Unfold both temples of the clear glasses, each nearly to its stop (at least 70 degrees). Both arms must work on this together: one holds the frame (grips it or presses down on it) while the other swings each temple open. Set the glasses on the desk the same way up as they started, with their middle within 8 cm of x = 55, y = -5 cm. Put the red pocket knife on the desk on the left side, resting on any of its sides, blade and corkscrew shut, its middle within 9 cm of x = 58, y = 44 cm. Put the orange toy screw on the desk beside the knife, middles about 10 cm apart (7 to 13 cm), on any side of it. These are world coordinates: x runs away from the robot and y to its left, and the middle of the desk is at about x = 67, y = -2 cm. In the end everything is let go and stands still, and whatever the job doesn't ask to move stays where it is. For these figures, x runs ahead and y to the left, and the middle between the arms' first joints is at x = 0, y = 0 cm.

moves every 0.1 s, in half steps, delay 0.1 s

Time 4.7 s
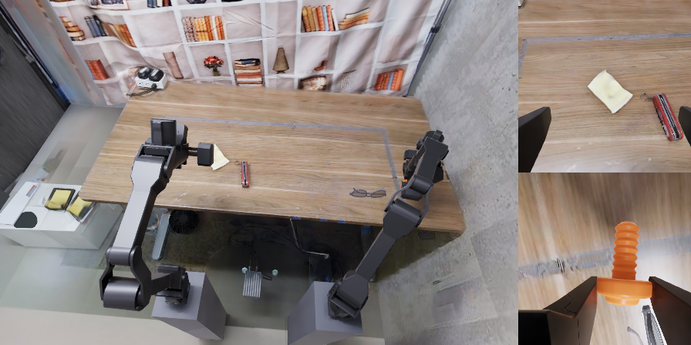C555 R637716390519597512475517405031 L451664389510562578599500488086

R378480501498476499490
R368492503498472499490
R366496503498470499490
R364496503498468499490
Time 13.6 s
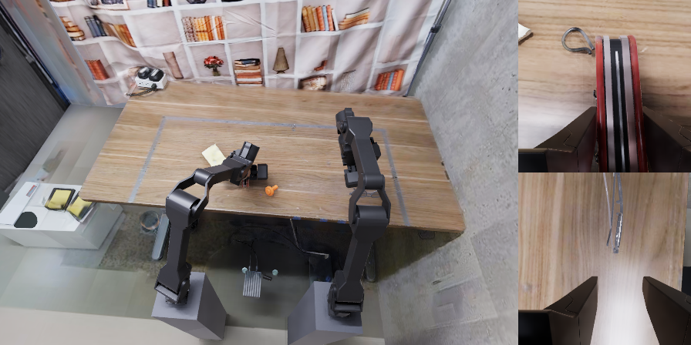C555 R586697388537593506499507400030 L490734412505583555600495499024

L499502497500500500487
hold
hold
hold
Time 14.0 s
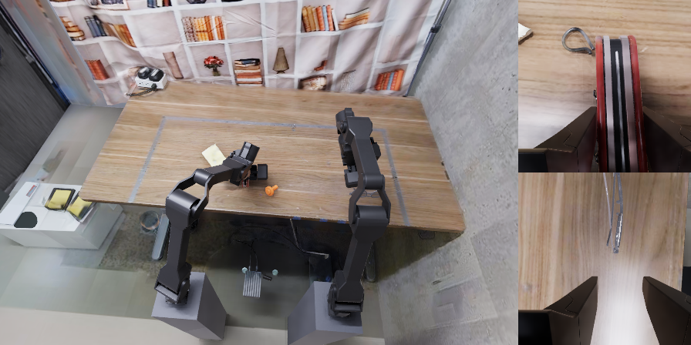C555 R586697388537593506499507400030 L490734412505583555600495499024

hold
L500492500
L500484500498500499490
L486450506498496499490
L470418514501494498490
L445412524503488499490
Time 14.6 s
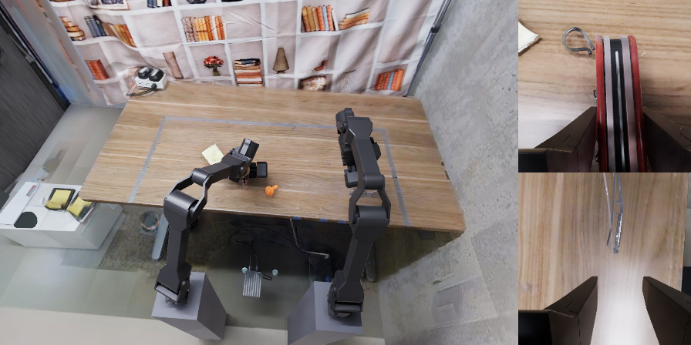C555 R586697388537593506499507400030 L488725413504584554600494501024

L428430526500484500490
L405456532499478502490
L390474536499474502490
L379488539502472501490
